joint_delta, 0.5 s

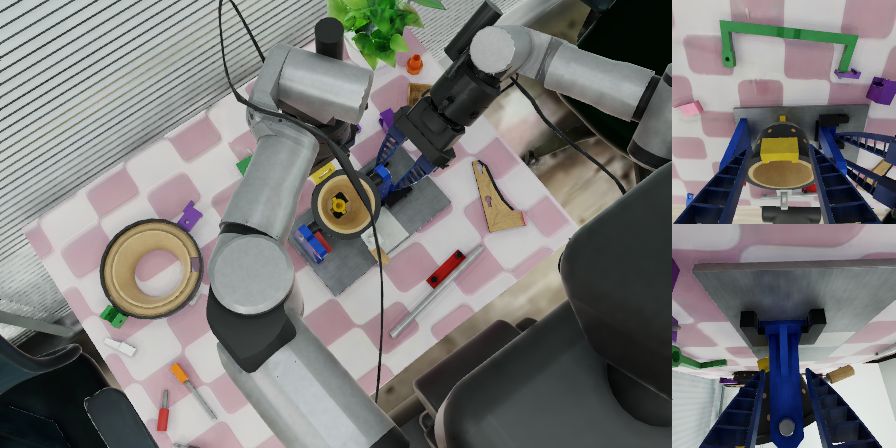R joints -40 -39 37 -65 -99 67 1, 386 -75 73, -5 70 -71, -100 -6 1, 41. L joints -88 26 -74 -60 85 83 34, 444 25 165, 0 0 -100, 5 -100 0, 56. Camera 153 208 1120, 20 -15 -97, -59 -81 0

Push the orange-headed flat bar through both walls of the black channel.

R500500500500500500500499 L512629520372538544503476
